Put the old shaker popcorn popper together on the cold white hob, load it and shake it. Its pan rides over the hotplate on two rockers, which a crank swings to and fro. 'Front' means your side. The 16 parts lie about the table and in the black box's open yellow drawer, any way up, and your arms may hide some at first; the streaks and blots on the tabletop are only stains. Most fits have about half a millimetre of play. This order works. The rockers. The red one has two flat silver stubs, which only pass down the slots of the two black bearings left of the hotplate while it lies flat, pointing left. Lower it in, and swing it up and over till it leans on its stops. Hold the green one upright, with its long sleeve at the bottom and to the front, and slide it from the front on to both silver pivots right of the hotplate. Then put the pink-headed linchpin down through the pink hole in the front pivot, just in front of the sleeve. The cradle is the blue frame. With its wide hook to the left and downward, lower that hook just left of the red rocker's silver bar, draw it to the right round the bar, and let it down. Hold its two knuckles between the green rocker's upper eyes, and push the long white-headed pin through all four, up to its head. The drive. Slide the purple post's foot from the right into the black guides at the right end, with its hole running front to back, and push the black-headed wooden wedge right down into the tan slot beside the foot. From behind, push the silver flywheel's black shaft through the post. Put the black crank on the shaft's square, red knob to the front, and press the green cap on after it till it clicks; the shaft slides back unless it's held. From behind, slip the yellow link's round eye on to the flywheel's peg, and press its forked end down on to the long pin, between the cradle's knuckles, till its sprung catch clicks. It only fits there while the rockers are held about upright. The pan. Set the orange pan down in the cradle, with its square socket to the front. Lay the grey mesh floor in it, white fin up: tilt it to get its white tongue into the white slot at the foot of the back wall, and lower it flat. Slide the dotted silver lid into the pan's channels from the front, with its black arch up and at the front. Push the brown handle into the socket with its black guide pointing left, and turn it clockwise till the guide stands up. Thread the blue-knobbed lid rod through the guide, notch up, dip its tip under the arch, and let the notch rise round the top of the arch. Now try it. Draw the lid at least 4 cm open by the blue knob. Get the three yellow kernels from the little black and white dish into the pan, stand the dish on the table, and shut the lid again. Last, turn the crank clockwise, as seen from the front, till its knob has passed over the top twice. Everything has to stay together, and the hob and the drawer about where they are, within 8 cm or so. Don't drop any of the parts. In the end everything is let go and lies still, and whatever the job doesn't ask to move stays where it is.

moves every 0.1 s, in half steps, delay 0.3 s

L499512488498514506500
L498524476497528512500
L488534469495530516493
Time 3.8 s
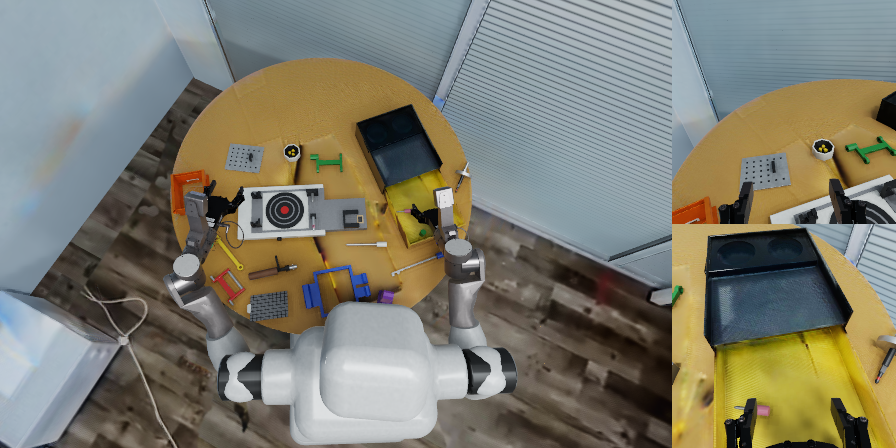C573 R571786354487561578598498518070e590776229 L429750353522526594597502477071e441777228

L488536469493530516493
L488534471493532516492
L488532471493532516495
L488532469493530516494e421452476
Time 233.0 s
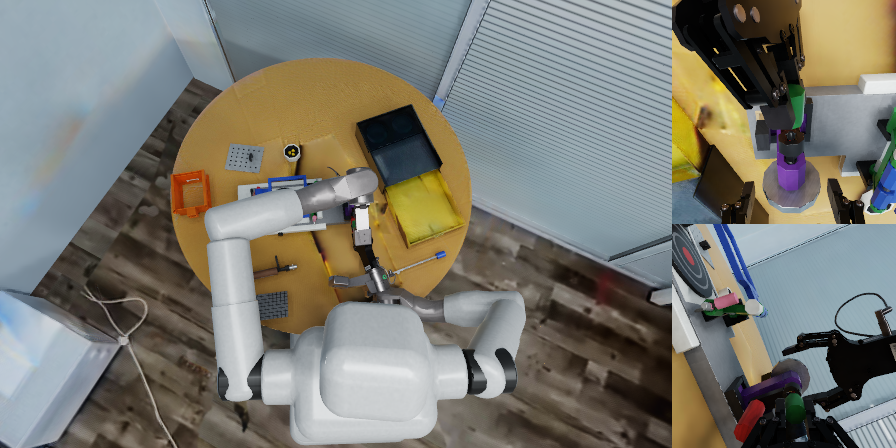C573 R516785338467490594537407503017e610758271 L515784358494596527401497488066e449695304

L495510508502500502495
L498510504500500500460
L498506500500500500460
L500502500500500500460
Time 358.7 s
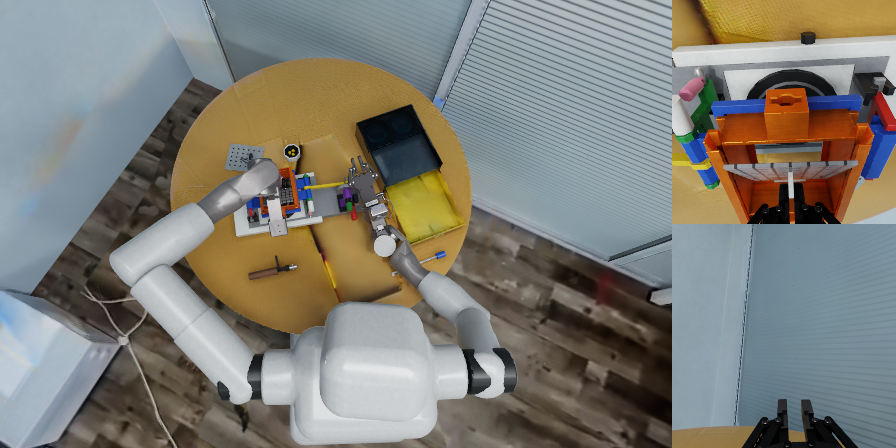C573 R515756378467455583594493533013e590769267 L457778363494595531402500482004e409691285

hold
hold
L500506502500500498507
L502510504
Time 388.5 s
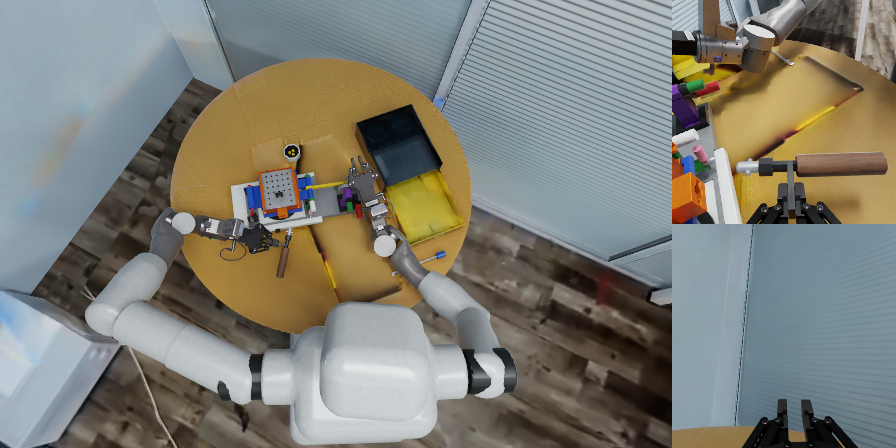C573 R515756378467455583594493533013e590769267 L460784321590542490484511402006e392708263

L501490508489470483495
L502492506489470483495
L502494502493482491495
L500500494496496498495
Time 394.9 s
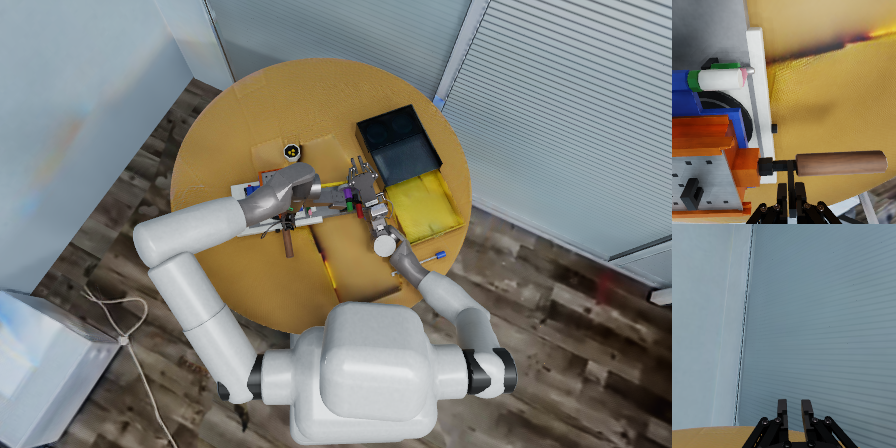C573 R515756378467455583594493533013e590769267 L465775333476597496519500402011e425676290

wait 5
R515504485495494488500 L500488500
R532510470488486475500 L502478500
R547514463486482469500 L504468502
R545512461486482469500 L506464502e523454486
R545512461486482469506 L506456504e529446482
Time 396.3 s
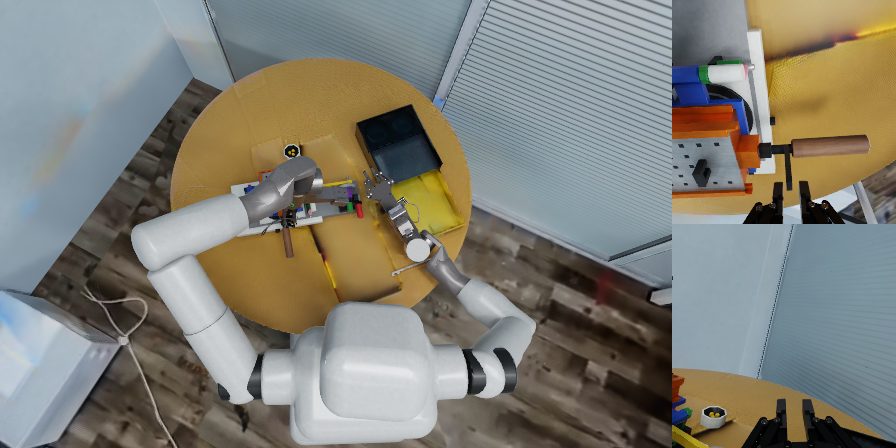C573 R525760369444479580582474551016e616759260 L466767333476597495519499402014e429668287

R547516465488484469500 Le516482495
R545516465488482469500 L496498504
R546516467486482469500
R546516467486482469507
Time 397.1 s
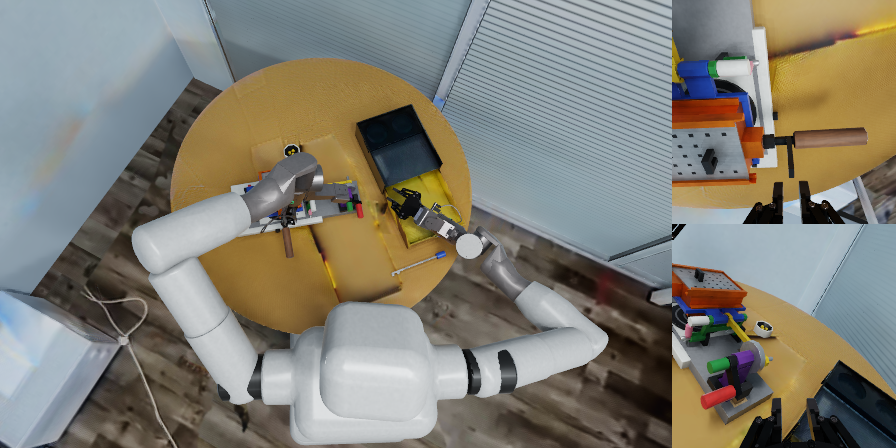C573 R541769355426521563552459575023e639733252 L466764334476597495519500402014e432664285

R546518469488484471500 L498496502
R546520467488482471505
R548520469486484469505
R548522471486484469506
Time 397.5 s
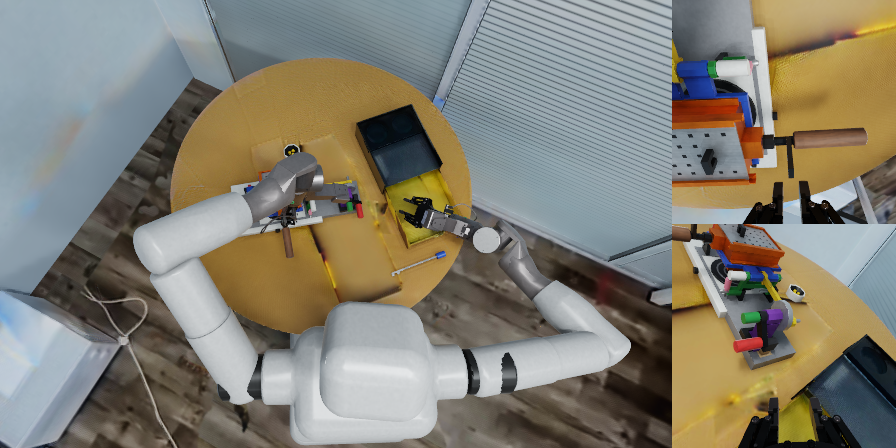C573 R552775347426546549530458586029e643723249 L466764334476597495519500402014e433662285

R546522471488482471500
R546524471488484471500
R546524471486484469500
R546524469486484469500
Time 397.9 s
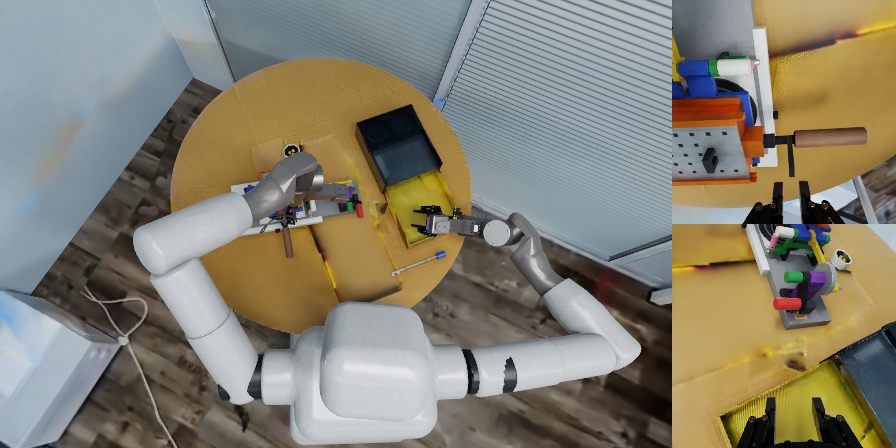C573 R561780339433566533509464593035e644719248 L466764334476597496519500402014e433662285

R542524471488484471500
R540528469486482471500
R540528469486482471500
R536526472488484475500
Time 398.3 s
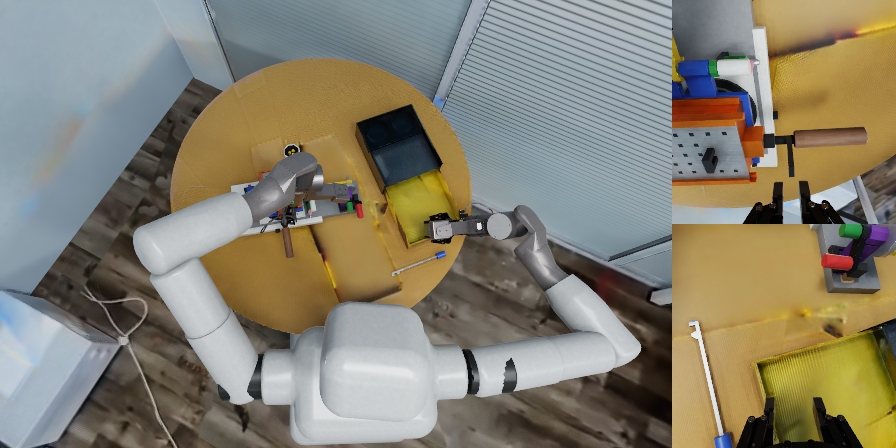C573 R571786332447583518490473596036e644718250 L466764334476597496519500402014e433662285

R530524476489488479500
R525520480491490483500
R513510489495494492500
R509510493497496492500
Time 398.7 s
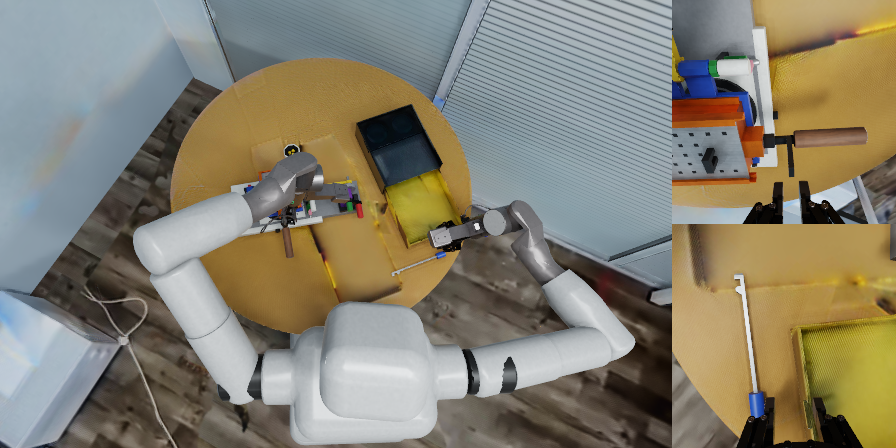C573 R579792325463593504475486596036e643720253 L466764334476597496519500402014e433662285

R511512491495494490500
R509512489495494492500
R509510493496496494500
R509508493496496494500e501488508
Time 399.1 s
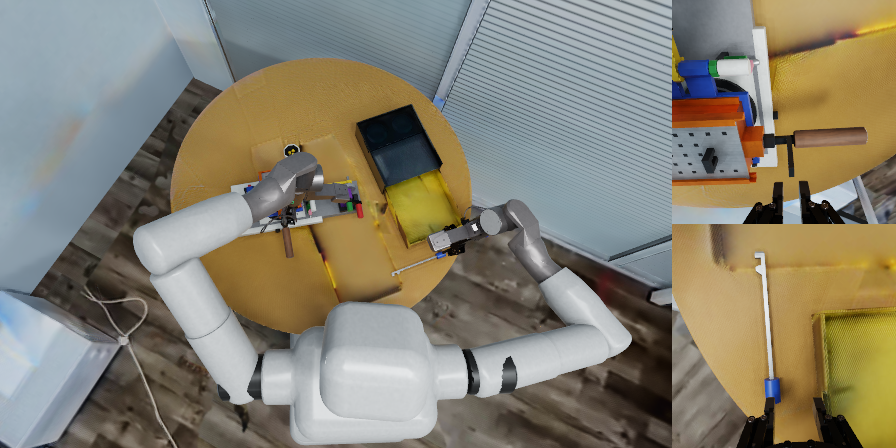C573 R583794323470595499470492595036e642721254 L466764334476597496519500402014e433662285

R509508493496496494500e501486510
R512506497498496494500
R510506497498496494500
R506504496
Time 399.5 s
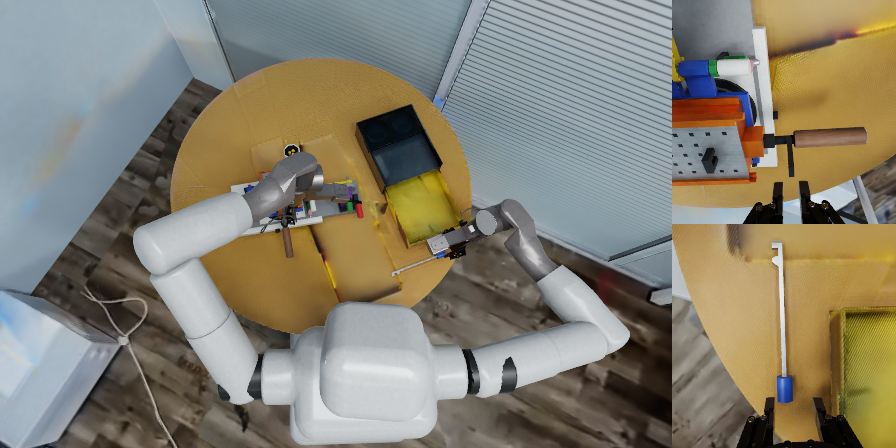C573 R584797320476597494466498594036e642721256 L466764334476597496519500402014e433662285

hold
hold
hold
R496516498504500500500
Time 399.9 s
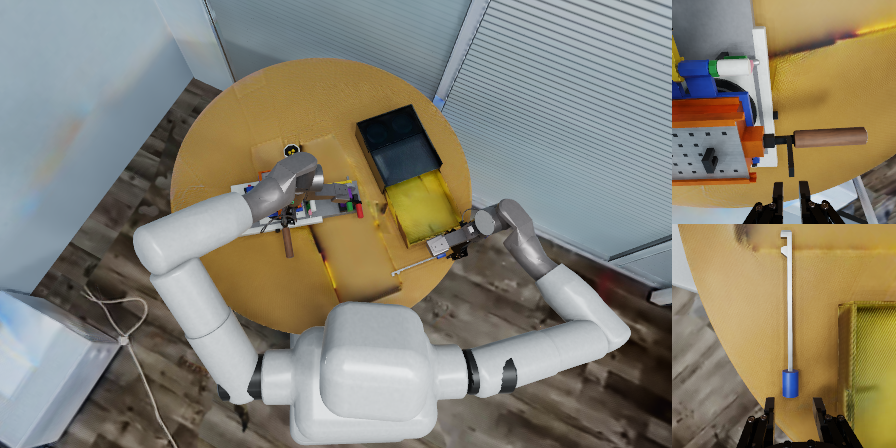C573 R586797320479598493464499593036e642720256 L466764334476597496519500402014e433662285

R492530495508500503500
R495526490
R499522490502498500494
R496520496502500500494
R496520494502500500500
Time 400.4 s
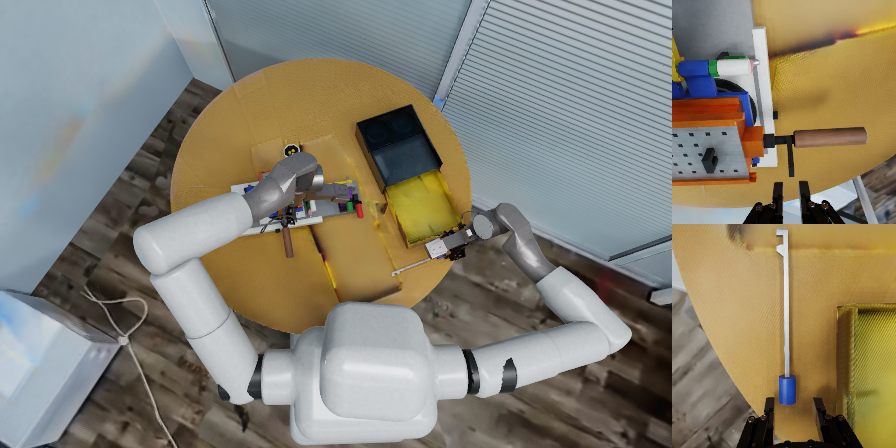C573 R585801320478598496464496593036e642720255 L466764334476597496519500402014e433662285

R496514496
R496512496
R496514498e500492506
R496514498e499492508
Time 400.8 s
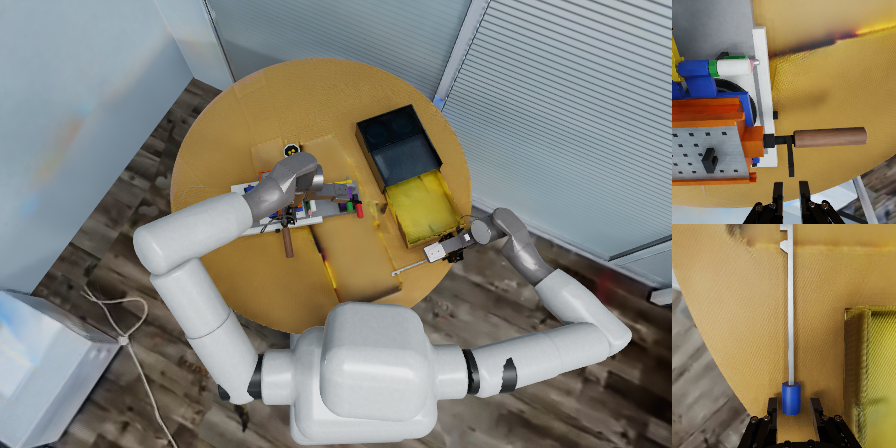C573 R585804319478598498464494593031e642720255 L466764334476597496519500402014e433662285

R500508502500500500493
R500508504500500500493
R496506502500500500472
R496504500500500500476
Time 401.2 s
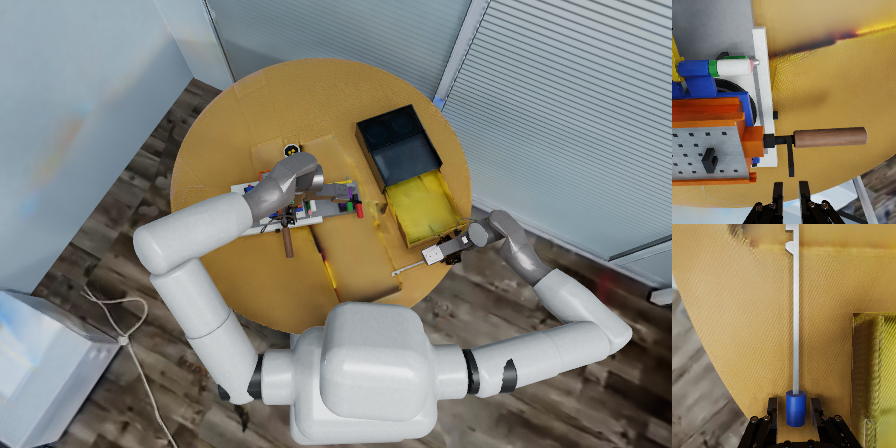C573 R584807318478598497464494593031e642720255 L466764334476597496519500402014e433662285

R498502500500500500483
R498502500500500500483
R498502500500500500483
hold
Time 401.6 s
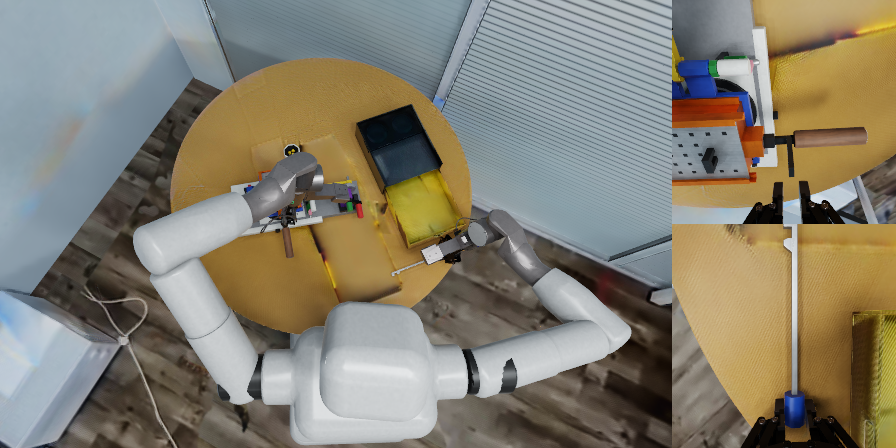C573 R584808318478598497464495593018e642720256 L466764334476597496519500402014e433662284

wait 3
R494484494500502502490 L500476500
R489466489498504504490 L498450500
R477454478492508505490 L497436508
R466456468487512507490 L498436506
R455464459483514511490 L498460506
R451470456481516513490 L498484506
R462480467485512509490
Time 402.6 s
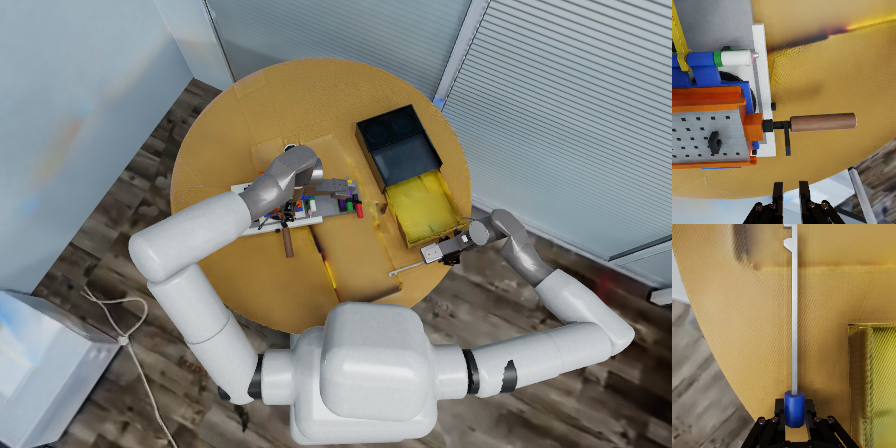C573 R582803316476597495467497594018e643719255 L466757333476597495519499402014e434658281

R458482467483514509490
R449478462479518513490
R458484473485510509490 Le510492497
R458486475485512509490 Le510492497
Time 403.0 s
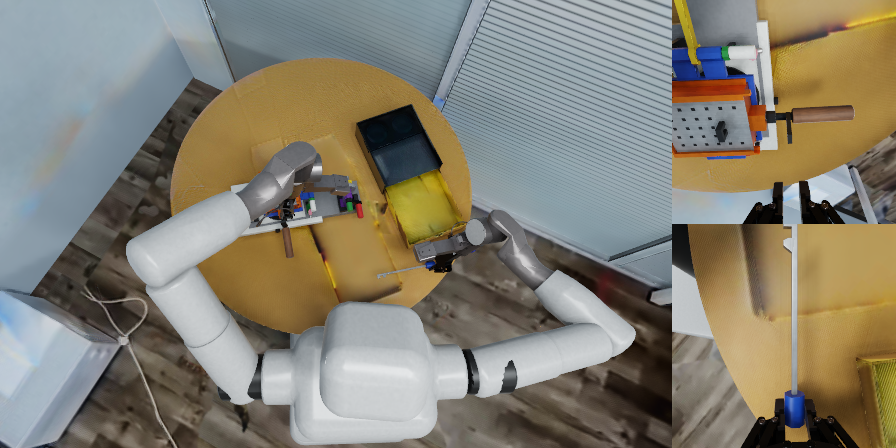C573 R573797308468594486477506597018e643718255 L466752334476597495519500402014e435655279

R444480466479518513490e497496510
R458486475485512509490e499492508
R459484479487512509490
R446480472481518513490
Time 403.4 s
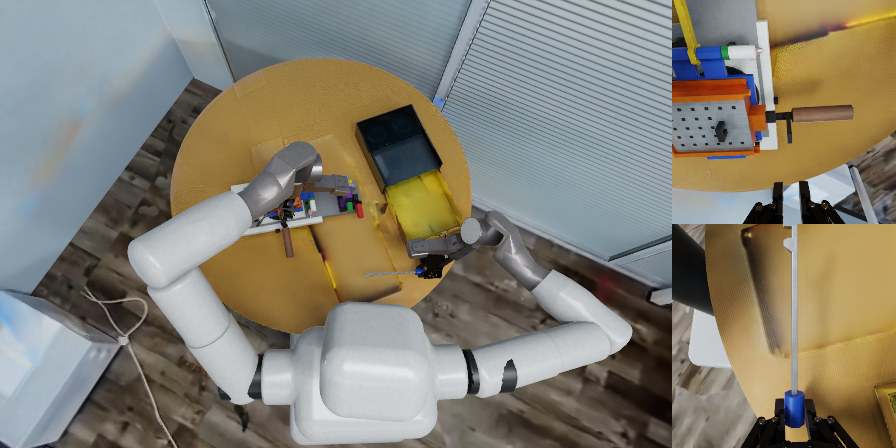C573 R562793300458588477489520597018e642719256 L466752334476597495519500402014e436654279

R462488477485510509490
R459488479485510509490
R444482474479518513490
R459488479485512509490
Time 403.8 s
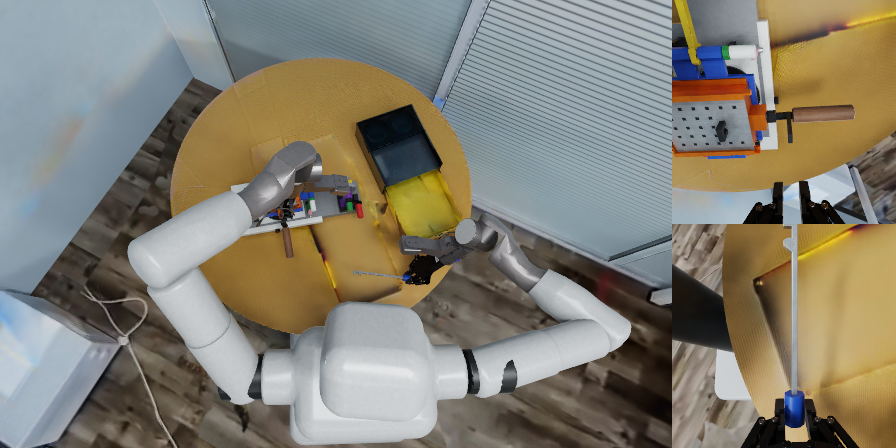C573 R554790296449582472497530595018e642719257 L466752334476597496519500402014e436654279

R459488479485512509490
R443482478479518513490
R434480471475520516490
R434482473473520516490
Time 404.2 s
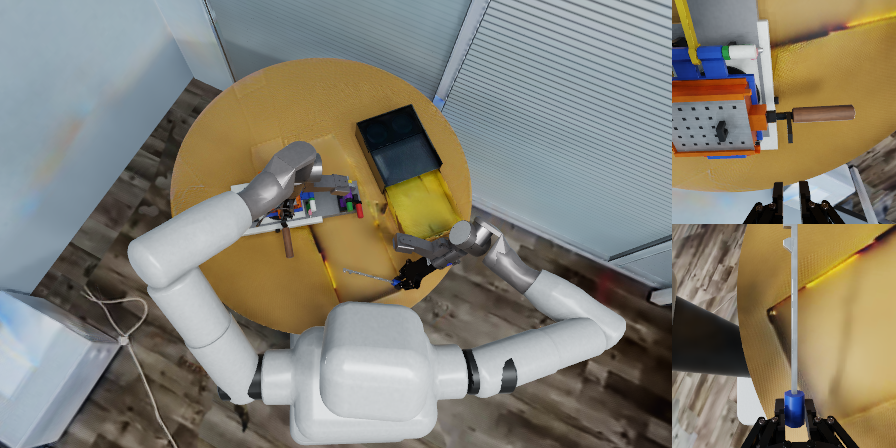C573 R544787291440574468504542591018e641721258 L466752334476597496519500402014e436654279

R434484475473520514490
R433484477475520514490
R433484479475520516490
R433484481473520516490
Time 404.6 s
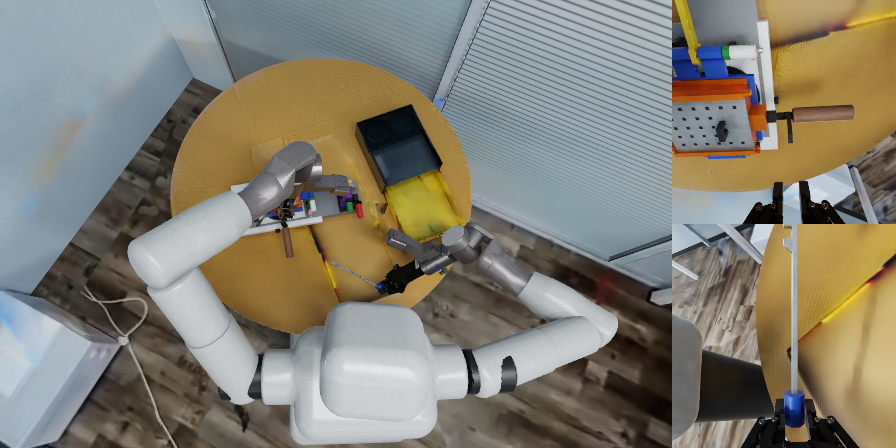C573 R531783287428561467512558580018e640725259 L466752334476597496519500402014e436654279

R433484483473520516490
R433484485475520516490
R433486487475520514490
R431486489475520514490e477552490
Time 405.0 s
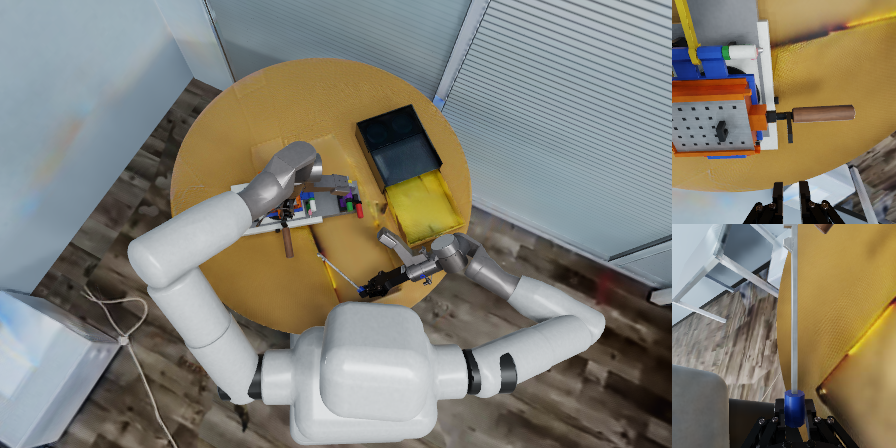C573 R518780284417546469516574566018e637732260 L466752334476597496519500402014e436654279

R430484491475522516490e473556488
R430484493473522518490
R432488495473520516490
R432490499473520516490
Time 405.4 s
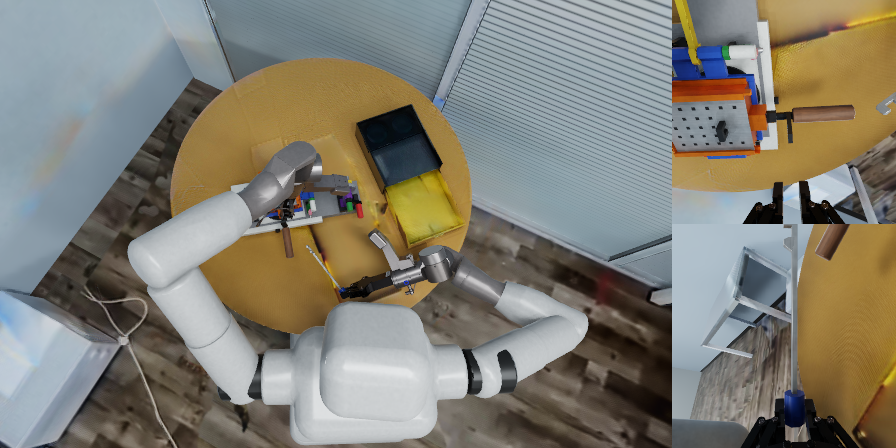C573 R504777283409532476517585549018e633740259 L466752334476597496519500402014e436654279

R434490501473522516490
R434490503473522516490
R437492506475518514490
R445496508479516513490
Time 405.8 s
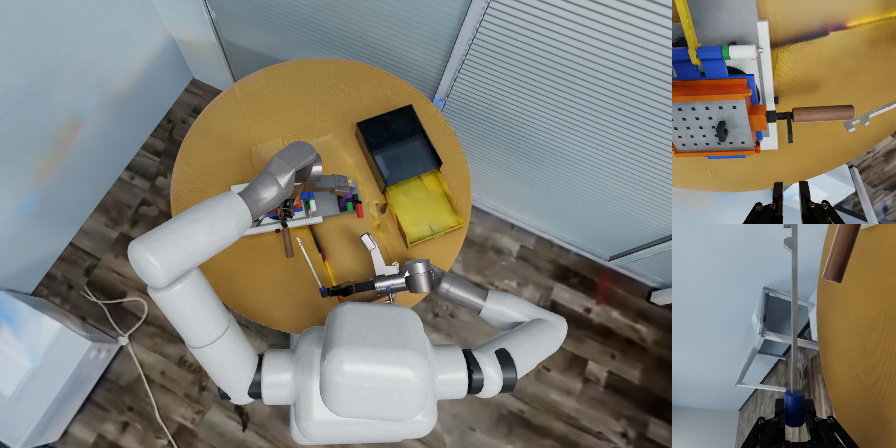C573 R492775283403519484513594532018e628749258 L466752334476597496519500402014e436654279

R455496509483514511490e461540481
R465498508485510507490e467534482
R473498512487508507490
R479498513492508505490
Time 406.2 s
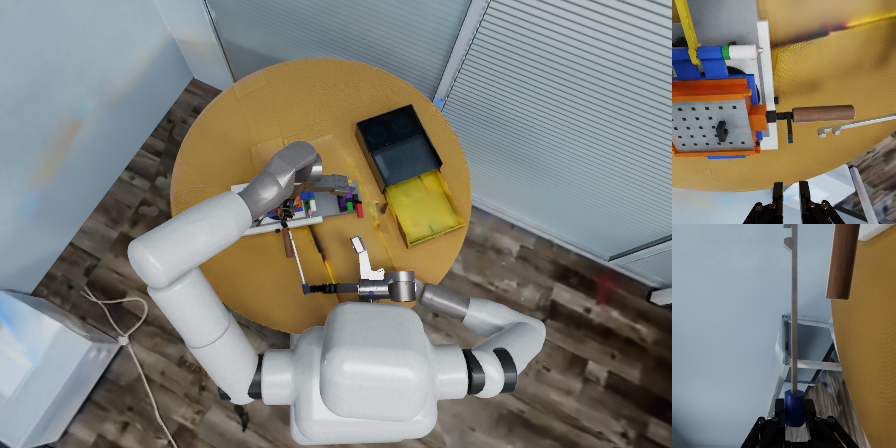C573 R479773285400507497506599513018e619759256 L466752334476597496519500402014e436654279

R483498509494506504490
R485498507494506504490
R485500507494506504490
R486500505494504504490
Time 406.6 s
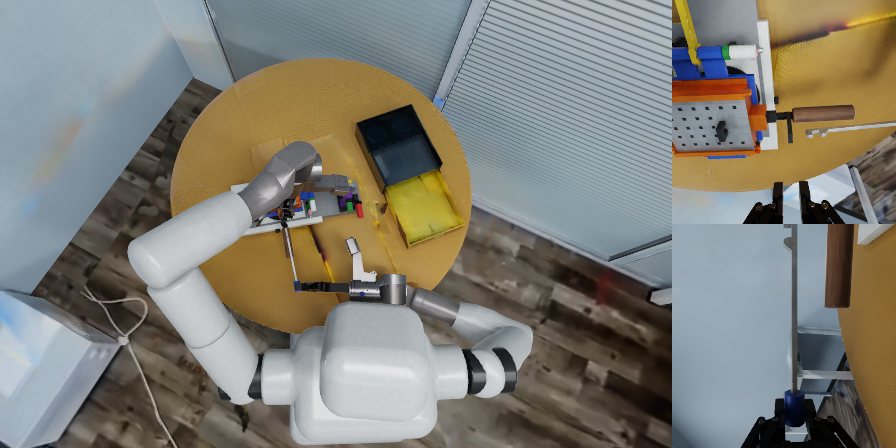C573 R474773287400503502503600506018e614764253 L466752334476597496519500402014e436654279

R486500505494504504490
R492500505
hold
hold
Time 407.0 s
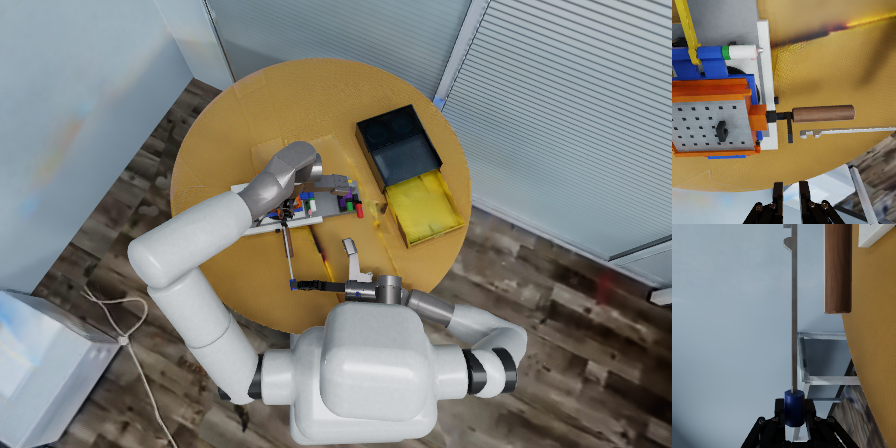C573 R471773288400501505501600502018e611765253 L466752334476597496519500402014e436654279

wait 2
R508502503500494500490
R514502505500488502490
R519502511502486502490
R521504512502486502490
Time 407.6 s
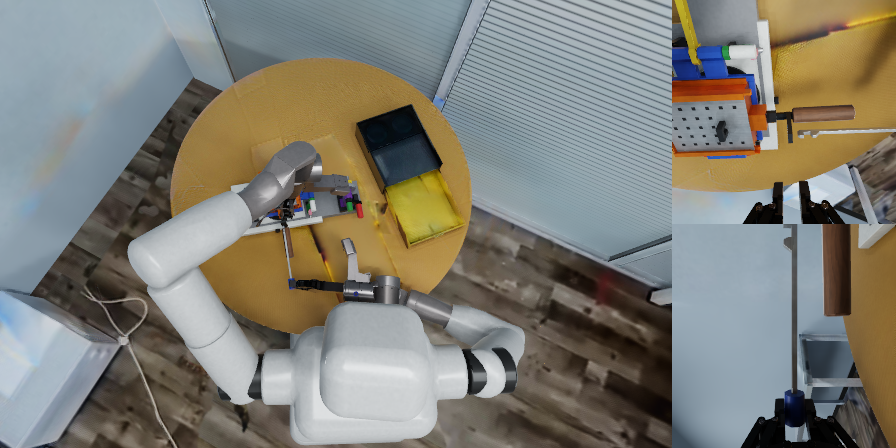C573 R470773288400500505500600500018e610766253 L466752334476597496519500402014e436654279

R515504513502490500490
R509504515
R503500512
R501498510
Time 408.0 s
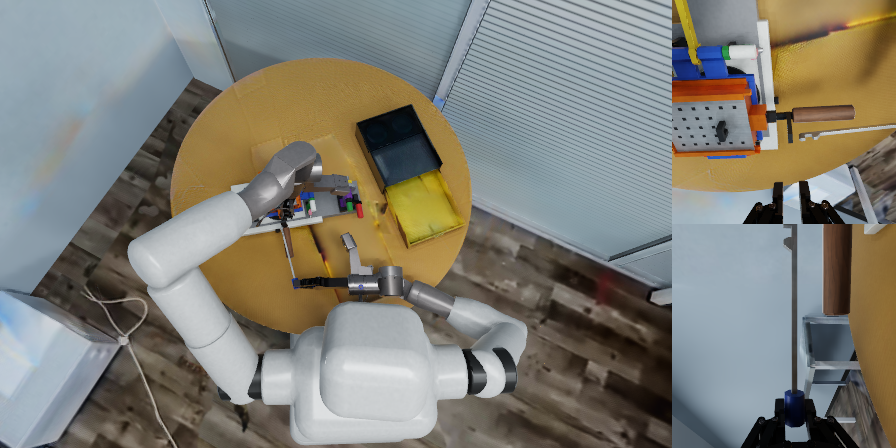C573 R473773289400498496498600500018e611764256 L466752334476597496519500402014e436654279

R501498508
R504498506
R506498504
R506498504
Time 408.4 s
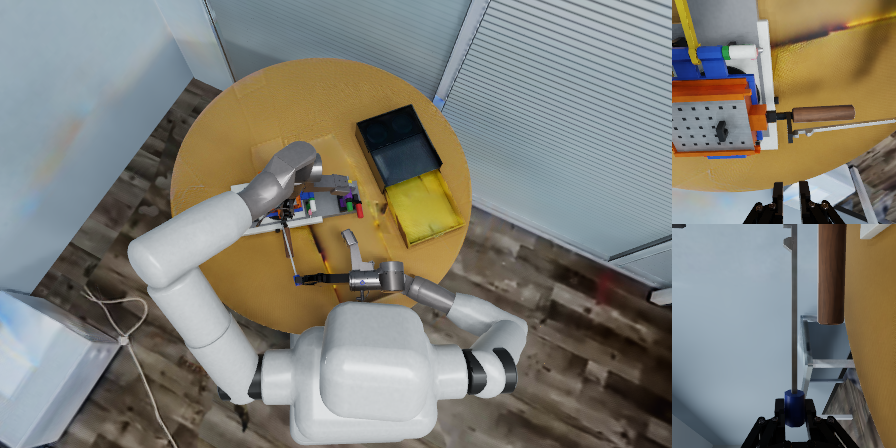C573 R474774291400499495499600500018e611764258 L466752334476597496519500402014e436654279

R504498504
R502498504
R498498504500504500490
R494498504500506500490
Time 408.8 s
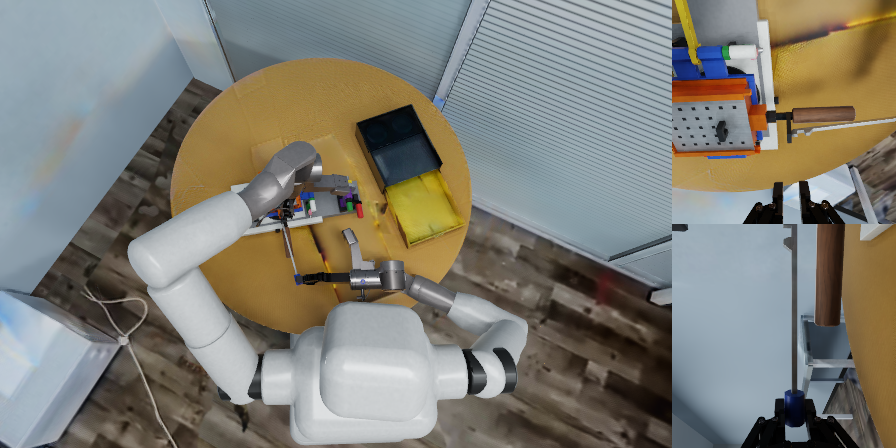C573 R474774292400498495498600500018e611764258 L466752334476597496519500402014e436654279

R492500503500508500490
R492500503502508500490
R492500505500506500490
R492498505500506500490
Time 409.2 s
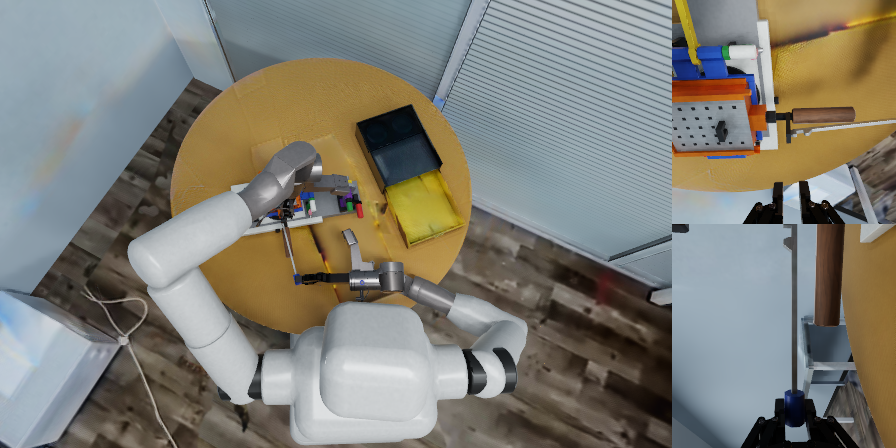C573 R474773292400498497498600500018e611764257 L466752334476597496519500402014e436654279

R489500507500508500490
R489500509500510500490
R489500511500510500490
R489502515502508500490
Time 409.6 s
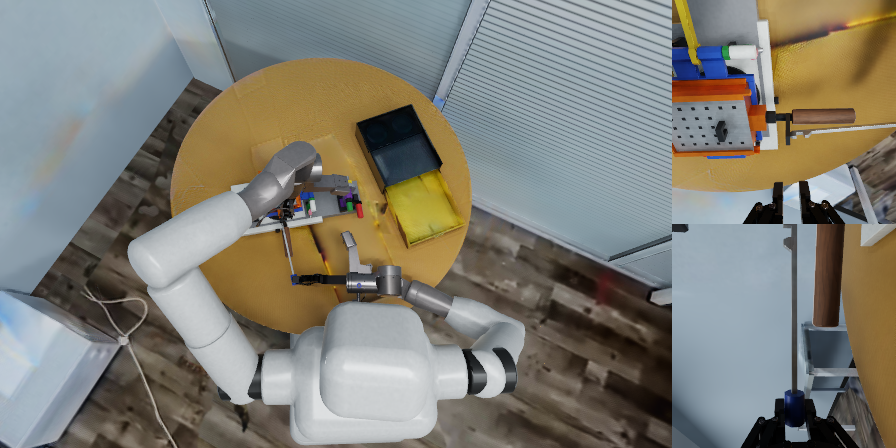C573 R472773291400498500498600500018e610765256 L466752334476597496519500402014e436654279

R493502516502508500490
R499502516500506500490
R503502516
R503502516
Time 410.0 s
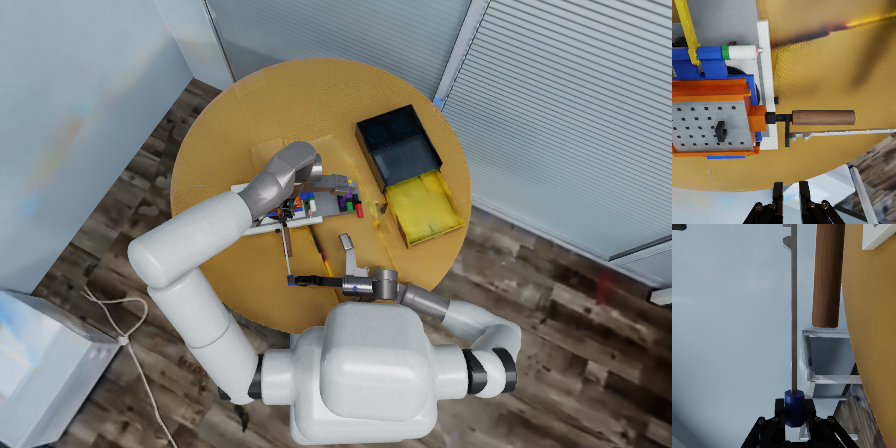C573 R469773291400498503498600501018e608767255 L466752334476597496519500402014e436654279

R503502516
R503502516
R503502516
R503502516
R503502516
R503502516
R505502516
R505502516
R503502516
R503502516
R503502510
R504502504
R504500500500502500490
R504500496
R503500490
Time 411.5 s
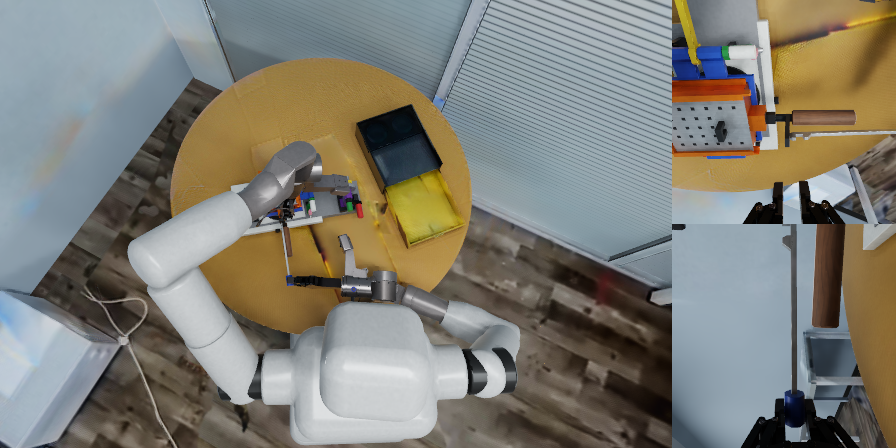C573 R468773291400497504497600500018e608767255 L466752334476597496519500402014e436654279

R501498486500498500490
R501498490
R500500496
hold
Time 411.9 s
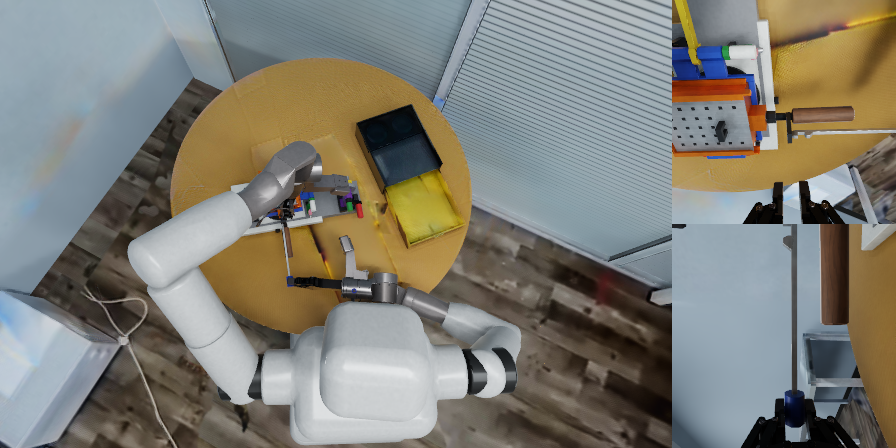C573 R469773290400497505497600500018e608767254 L466752334476597496519500402014e436654279

hold
R494500498500506500490
R488500497500514500490
R483496491500514502490
R481494489500514502490
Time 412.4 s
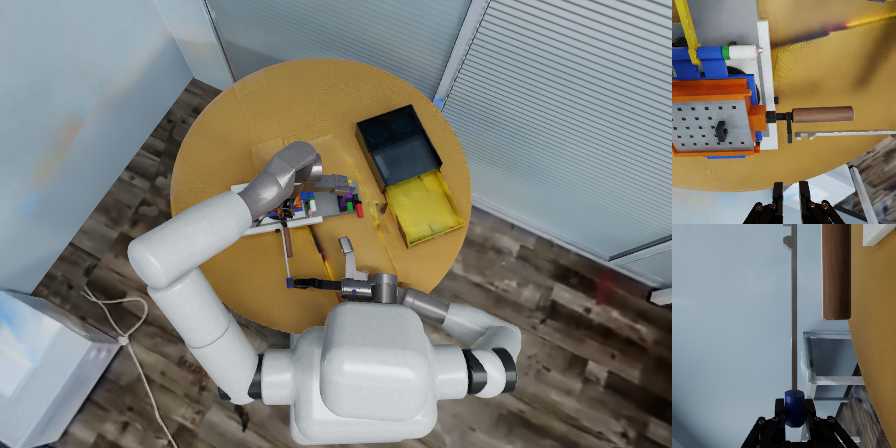C573 R469773289400497505497600500018e608767254 L466752334476597496519500402014e436654279

R486496495498508500490
R494496500
R497496508
R497496512
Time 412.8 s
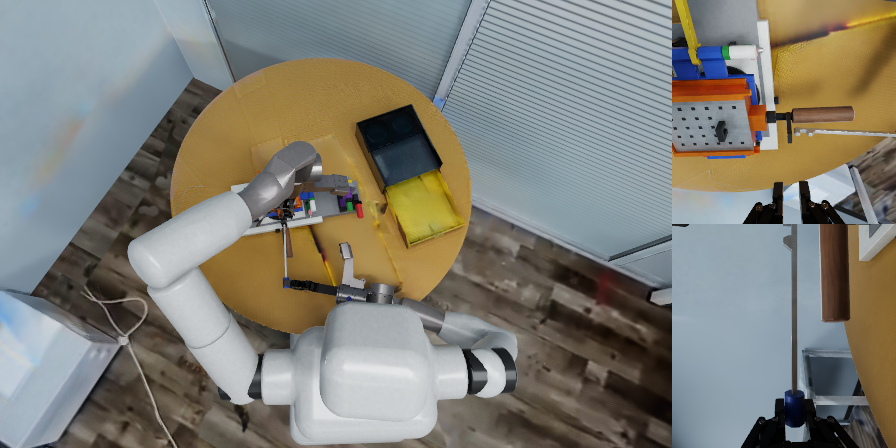C573 R466773290401498515498600501018e606769250 L466752334476597496519500402014e436654279

R496498506
R496500504
R494500502
R494500500
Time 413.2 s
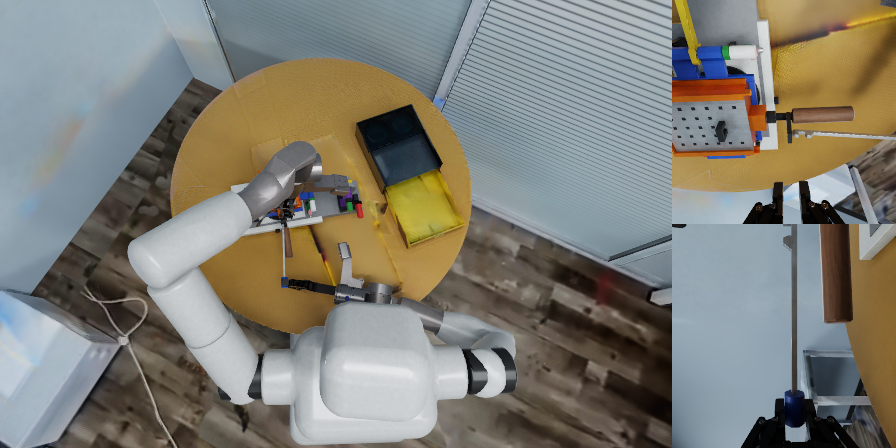C573 R465773290401498516498600500018e605770250 L466752334476597496519500402014e436654279

R498498500
R502500502502498500490
R506500504502496500490
R510500505500494500490
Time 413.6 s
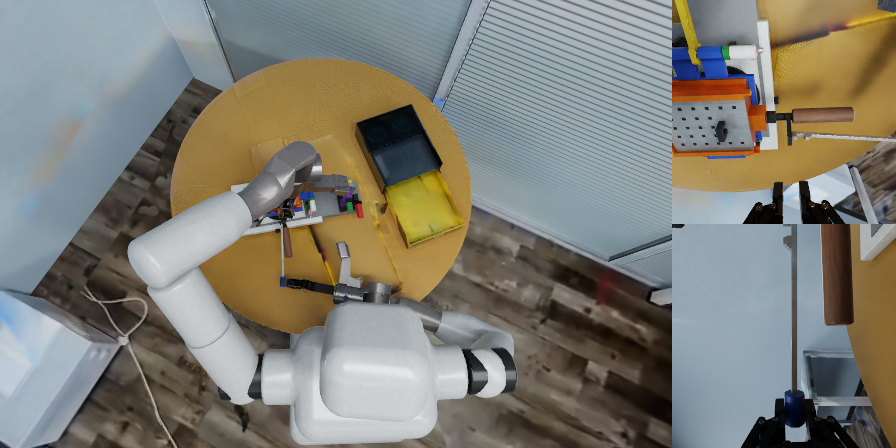C573 R464773290401498516498600500018e604770250 L466752334476597496519500402014e436654279

R512500507500494500490
R512500507500494500490
R511500509
R511500509502496500490
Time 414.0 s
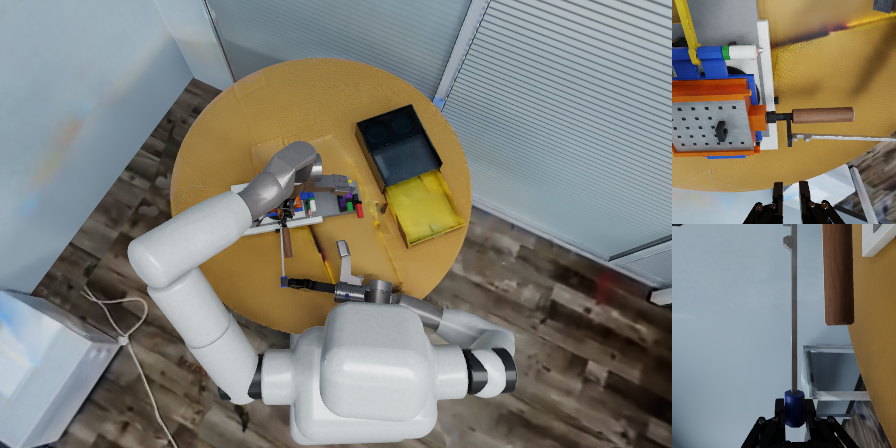C573 R465773290401498513498600500018e605769251 L466752334476597496519500402014e436654279

R512500507502494500490
R511502511500494500490
R511500513500494500490
R513502515502496500490
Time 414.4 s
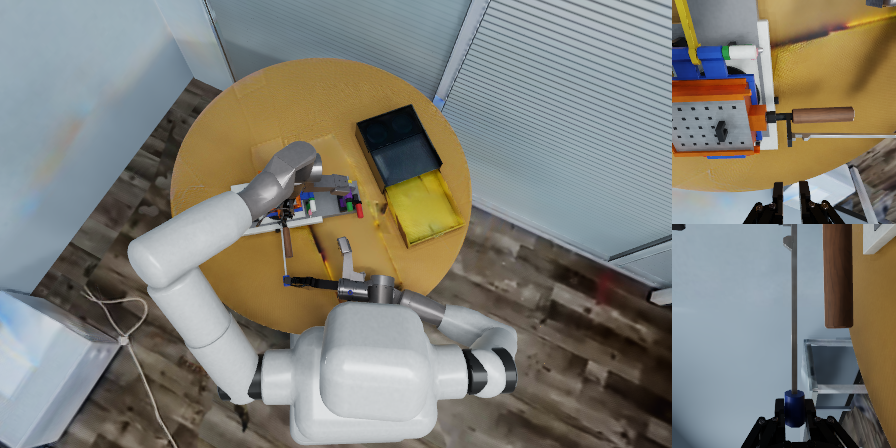C573 R467773291400497508497600500018e606768253 L466752334476597496519500402014e436654279

R511502515
R507504513
R505502512
R503502512
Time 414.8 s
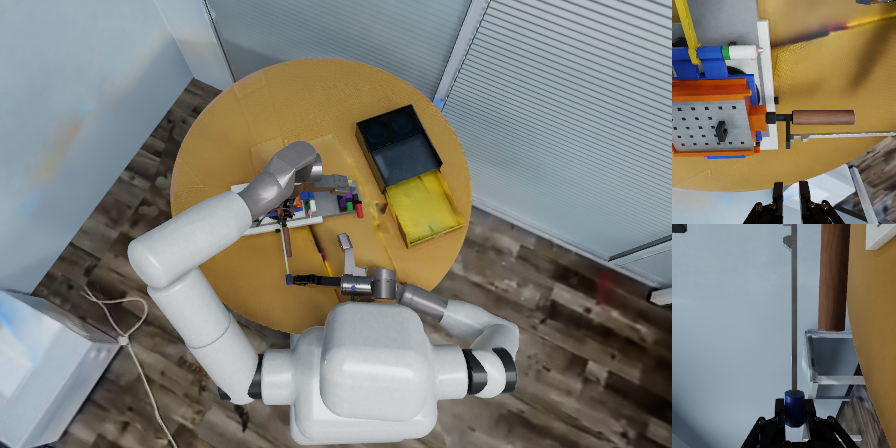C573 R468772292400497503497600500018e607767255 L466752334476597496519500402014e436654279

R503502510
R503504510
R503504510
R503502510
R503502510
R503502512
R503502512
R503502510
R503504510
R503504510
R504502504
R504502498500500500490
R504500496
R503500490
R501498486
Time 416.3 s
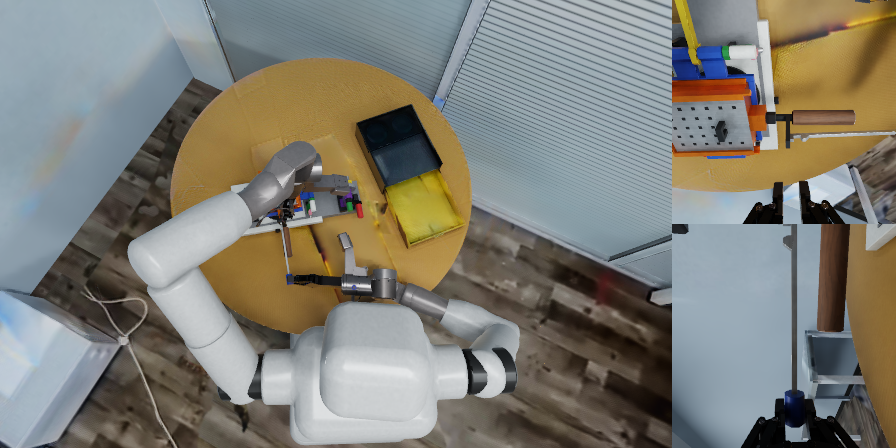C573 R469773292400497503497600500018e608767255 L466752334476597496519500402014e436654279

R501498484
R501498490
hold
hold
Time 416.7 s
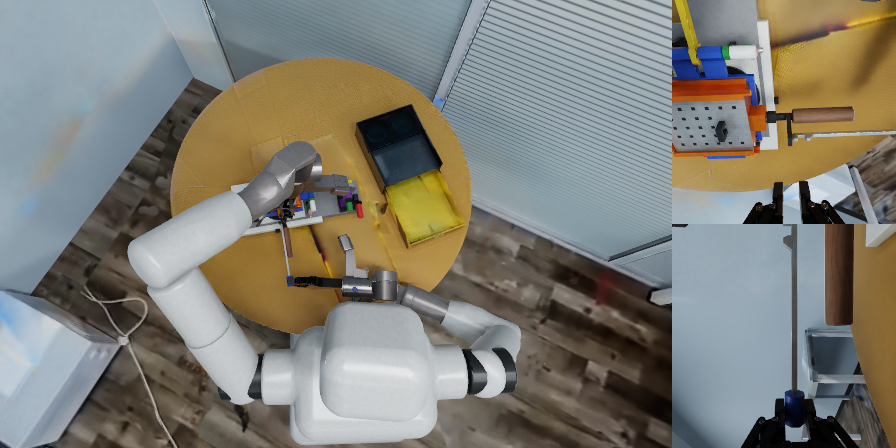C573 R469772290400496503496600500018e608767255 L466752334476597496519500402014e436654279

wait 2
R508502501500494498490
R516504503500490496490
R521506510502490496490
R521504512502490496490
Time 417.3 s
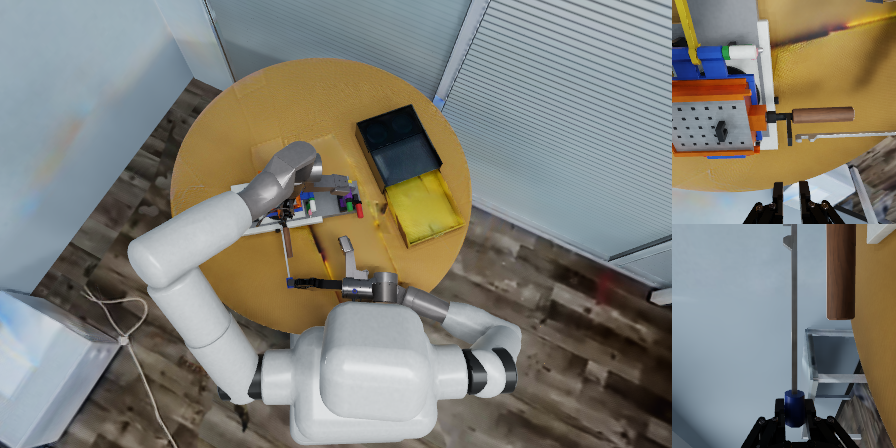C573 R469772289400496503496600500018e608767254 L466752334476597496519500402014e436654279

R517502511500490496490
R515502511500490496490
R509502513
R503502516
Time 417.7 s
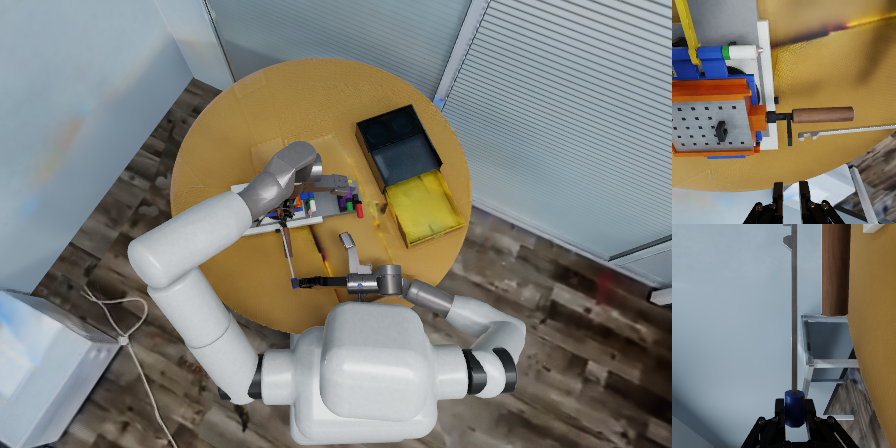C573 R472773289400499495499600500018e610765257 L466752334476597496519500402014e436654279

R501500512
R499498510
R502496506
R504496504
